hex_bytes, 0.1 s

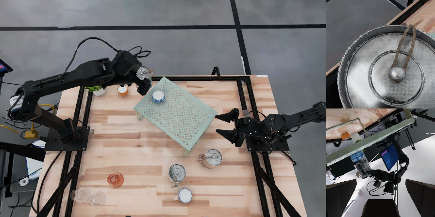R 224 718 264, -98 5 18, -19 -44 -88, 80. L -93 660 457, 49 70 51, 71 1 -70, 75. Camera 934, 0 91 42, 100 0 0

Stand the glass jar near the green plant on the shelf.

80080080080080080000085582383F7D57F881A958
